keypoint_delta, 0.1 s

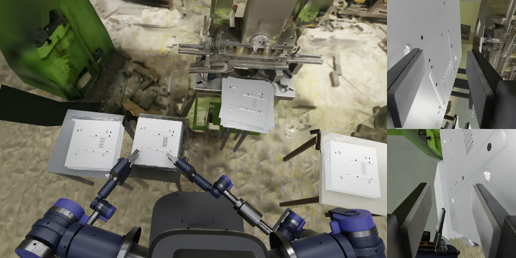R -107 1203 310, -74 25 63, 19 97 -16, 30. L -284 1201 327, 47 28 84, 14 -96 24, 31. Camera 1347, 2 93 36, 100 -2 0

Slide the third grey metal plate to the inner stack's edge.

R498505501501498501503506499 L500511500499504499501496501
